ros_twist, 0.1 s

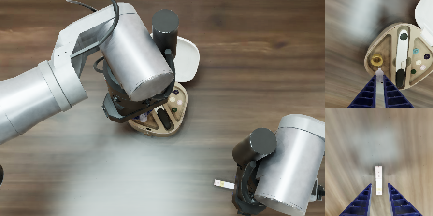R 237 -156 36, 0 0 -100, -98 22 0, 27. L 374 29 70, 1 0 -100, 43 -90 0, 13. Camera 150 1 866, 28 -2 -96, -1 -100 1

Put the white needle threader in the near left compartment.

right_twist: {linear: {x: 0.014, y: -0.004, z: -0.060}, angular: {x: 0.00, y: -0.03, z: 0.02}}
right_gripper: {position: 0.026}
left_twist: {linear: {x: 0.006, y: 0.011, z: -0.032}, angular: {x: 0.06, y: 0.00, z: 0.02}}
left_gripper: {position: 0.000}
